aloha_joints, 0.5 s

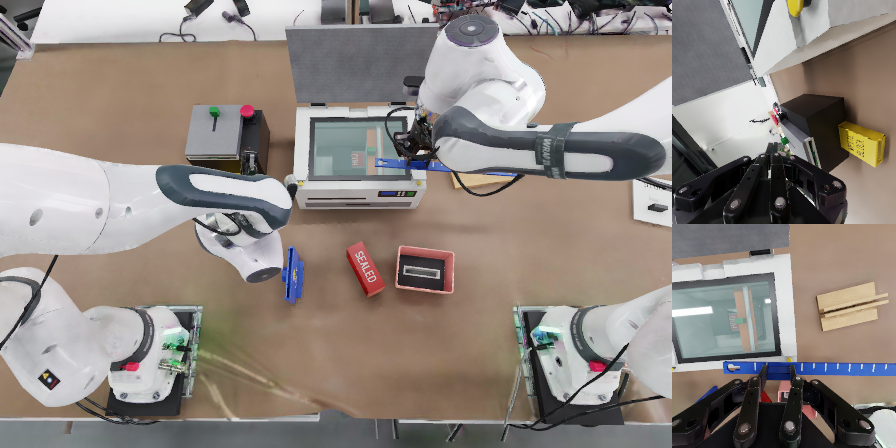R joints 39 1 7 -124 -1 126 51, 376 -141 234, -2 1 -100, -10 -100 -1, 36. L joints -42 4 -14 -152 99 111 -42, 427 275 197, 93 24 -27, -35 33 -88, 1. Camera -14 35 938, 32 2 -95, 0 -100 -2
[-0.742, 0.074, -0.240, -2.654, 1.732, 1.934, -0.726, 0.01, 0.680, 0.025, 0.119, -2.162, -0.012, 2.203, 0.897, 0.43]

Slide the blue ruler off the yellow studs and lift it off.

[-0.712, 0.090, -0.238, -2.492, 1.633, 2.093, -0.370, 0.01, 0.622, -0.115, 0.064, -2.352, 0.002, 2.263, 0.773, 0.00]
